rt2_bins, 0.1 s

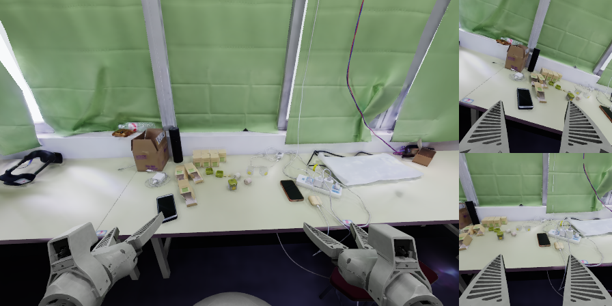R 214 -252 216, 93 2 -38, 1 -100 -2, 119. L 219 264 221, 93 1 -36, 13 -95 30, 119. Base. Head 0 30. Camera -118 25 639, 86 -1 -50, -1 -100 1

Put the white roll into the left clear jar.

0 128 128 128 128 128 128 3 128 128 128 128 128 128 2 132 128 128 128 128
